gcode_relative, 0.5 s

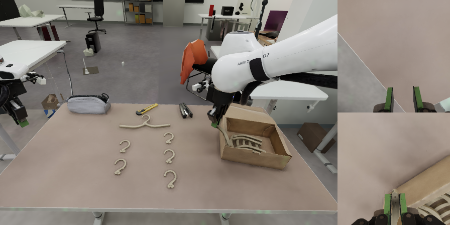R 444 -203 134, 0 1 -100, 71 -71 0, 9. L 374 506 182, 0 0 -100, -51 -86 0, 29. Camera -75 4 577, 80 -2 -60, 0 -100 3

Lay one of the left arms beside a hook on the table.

T1 G91 G1 X-0.9 Y76.4 Z-17.9 A-0.1 B0.0 C-42.0 S0.0
T2 G91 G1 X0.0 Y0.0 Z0.0 A0.0 B0.0 C0.0 S28.7
